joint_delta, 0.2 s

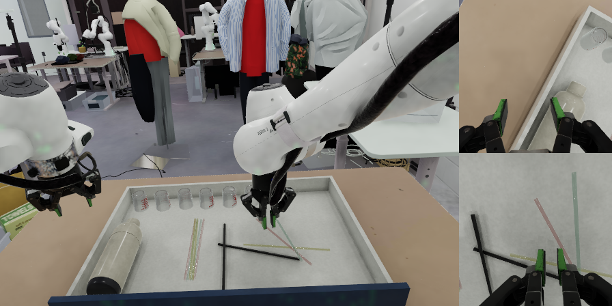R joints 24 14 8 -115 -3 129 24, 510 -107 55, 0 0 -100, 18 -98 0, 14. L joints -50 -29 34 -147 47 131 -76, 469 341 158, 37 20 -91, 49 -87 0, 55. Camera -97 -48 556, 89 4 -45, 1 -100 -7

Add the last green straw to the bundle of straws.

R493499495498502501477501 L500500500500500500500501
